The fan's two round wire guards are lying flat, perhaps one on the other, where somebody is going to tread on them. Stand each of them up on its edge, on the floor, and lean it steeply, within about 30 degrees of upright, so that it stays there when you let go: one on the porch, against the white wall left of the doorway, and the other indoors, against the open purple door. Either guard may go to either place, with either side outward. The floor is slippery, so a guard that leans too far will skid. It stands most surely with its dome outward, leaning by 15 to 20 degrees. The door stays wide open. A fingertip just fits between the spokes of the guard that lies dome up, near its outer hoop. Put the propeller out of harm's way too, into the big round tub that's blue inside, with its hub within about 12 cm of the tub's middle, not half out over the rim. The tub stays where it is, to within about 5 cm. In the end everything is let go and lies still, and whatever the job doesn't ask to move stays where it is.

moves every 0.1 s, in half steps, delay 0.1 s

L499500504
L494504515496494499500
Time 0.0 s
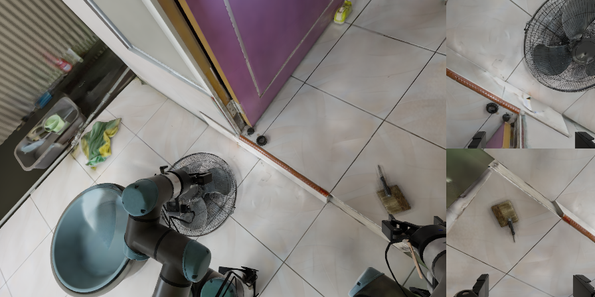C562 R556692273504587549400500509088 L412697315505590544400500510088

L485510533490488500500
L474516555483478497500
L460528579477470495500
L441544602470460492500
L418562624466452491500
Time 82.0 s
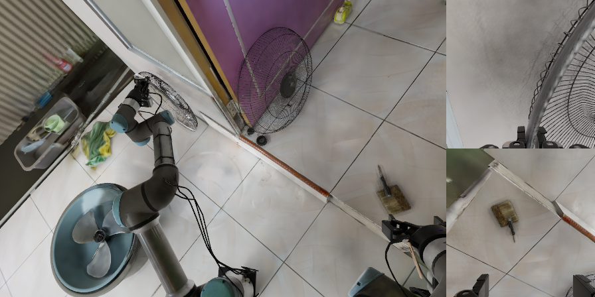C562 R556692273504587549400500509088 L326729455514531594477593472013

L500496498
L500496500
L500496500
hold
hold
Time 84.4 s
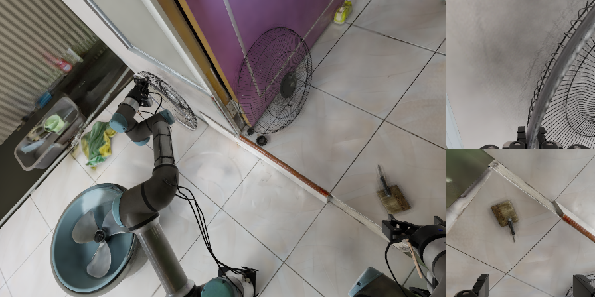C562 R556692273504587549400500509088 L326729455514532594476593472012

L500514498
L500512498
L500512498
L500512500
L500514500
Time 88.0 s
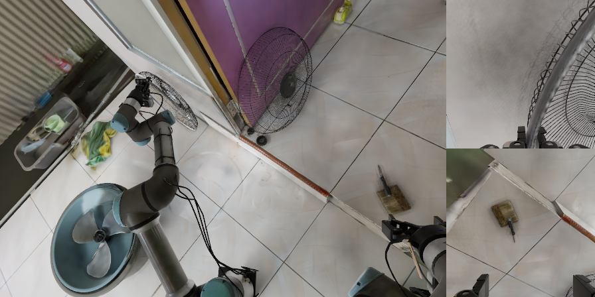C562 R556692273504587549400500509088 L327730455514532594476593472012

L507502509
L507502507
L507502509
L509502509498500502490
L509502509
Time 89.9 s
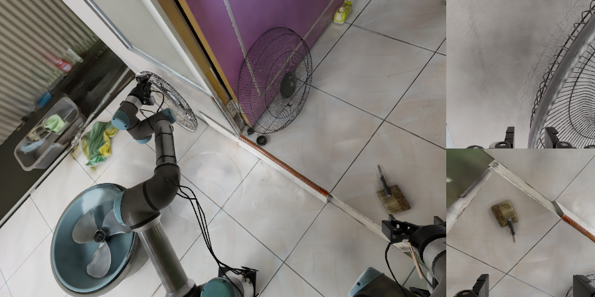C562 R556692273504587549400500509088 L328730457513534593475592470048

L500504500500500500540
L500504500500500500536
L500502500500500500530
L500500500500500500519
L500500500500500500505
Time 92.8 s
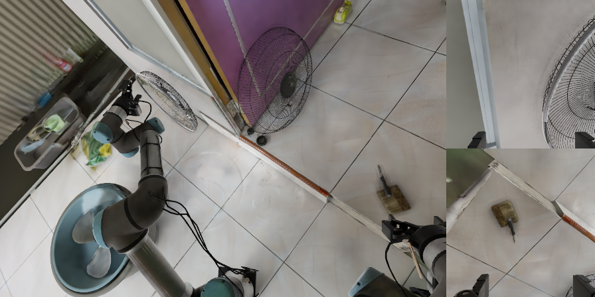C562 R556692273504587549400500509088 L325711432513534593475592470088

L498480484
L499488492
L499492494
L499496496
hold
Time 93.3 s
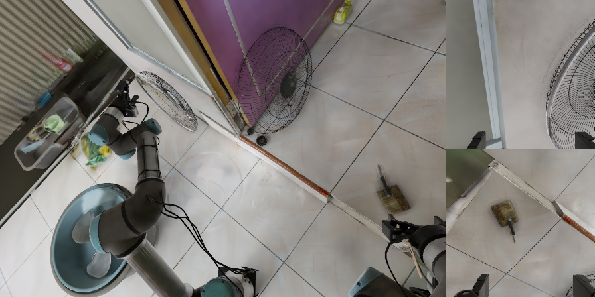C562 R556692273504587549400500509088 L324708430513534593475592470088

hold
hold
hold
hold
hold
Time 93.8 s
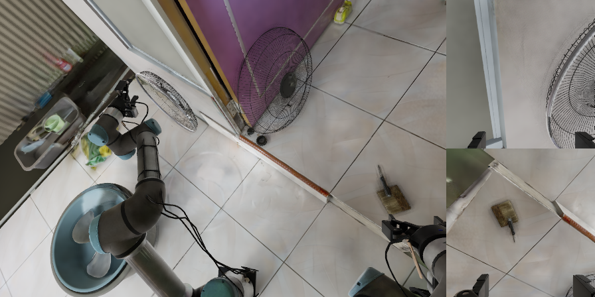C562 R556692273504587549400500509088 L324708430513534593475592470088

hold
hold
hold
hold
hold
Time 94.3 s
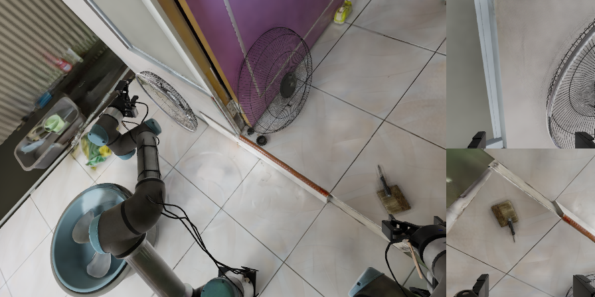C562 R556692273504587549400500509088 L324708430513534593475592470088

hold
hold
hold
hold
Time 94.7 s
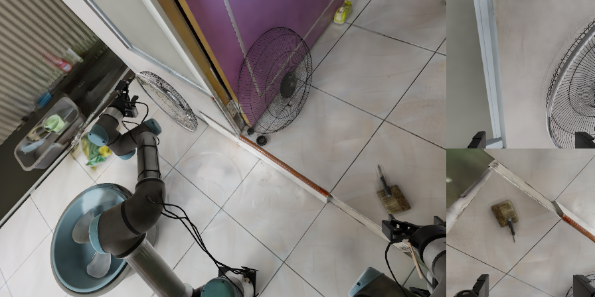C562 R556692273504587549400500509088 L324708430513534593475592470088

hold
hold
hold
hold
hold
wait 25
done
